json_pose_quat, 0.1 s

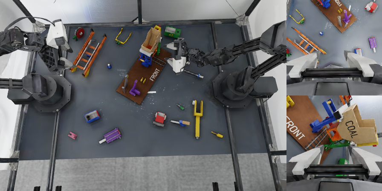R 173 -128 120, 46 77 -45, 61 10 79, 61. L 50 272 299, 12 -48 -87, -97 -25 0, 62. Camera -319 -13 968, 30 1 -95, -2 -100 -1
{"right": {"position": [0.173, -0.128, 0.120], "rotation": [0.012, 0.419, 0.740, 0.526], "gripper": 0.061}, "left": {"position": [0.050, 0.272, 0.299], "rotation": [0.159, 0.764, -0.592, 0.203], "gripper": 0.062}}

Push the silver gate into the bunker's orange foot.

{"right": {"position": [0.173, -0.137, 0.113], "rotation": [-0.031, 0.490, 0.731, 0.474], "gripper": 0.062}, "left": {"rotation": [0.159, 0.764, -0.592, 0.202]}}
